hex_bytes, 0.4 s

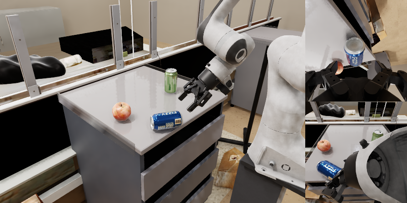R 125 443 791, -68 72 -18, 26 1 -97, 85. Camera 545, 0 48 88, 100 0 0

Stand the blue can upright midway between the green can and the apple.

82280884C80B7CA825006
